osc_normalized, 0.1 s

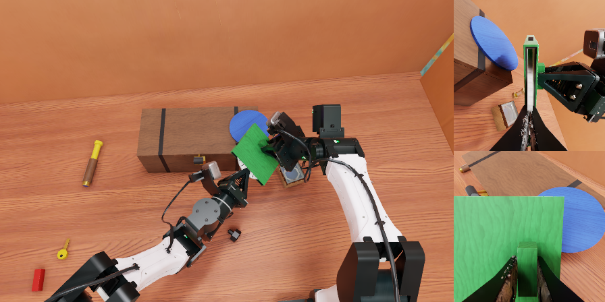R 405 -167 192, 41 64 -65, 77 -63 -12, 16. L 341 -99 185, 77 -63 -13, -27 -50 83, 4. Camera 62 -36 909, 43 -3 -90, -9 -100 -1

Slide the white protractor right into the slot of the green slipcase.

[0.002, -0.010, -0.002, -0.008, 0.004, -0.016, 1.00, 0.002, -0.003, -0.001, 0.000, 0.000, 0.000, 0.66]
